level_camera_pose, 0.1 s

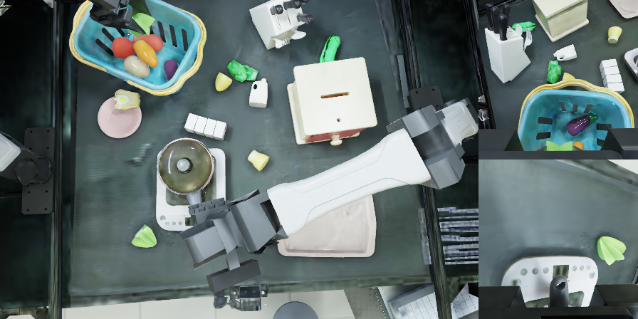R -91 652 -18, -43 90 -10, -87 -44 -23, 21. L -188 545 335, 65 75 -12, -33 13 -93, 29. Camera 721, -1 99 13, 100 1 0
R477663245457590490413456477021 L453636334565575488467513407029

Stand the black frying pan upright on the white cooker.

R477663243456589488414454476000 L453636334565575488467514407000
